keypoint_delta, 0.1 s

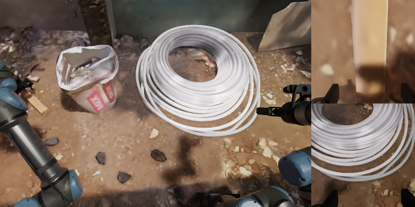R 507 648 318, 1 89 46, 100 -1 -1, 88. L -809 1168 647, 2 100 -2, -62 0 -79, 88. Camera 1223, 7 89 46, 100 -7 0

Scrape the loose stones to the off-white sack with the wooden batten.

L494500503501500500500500500
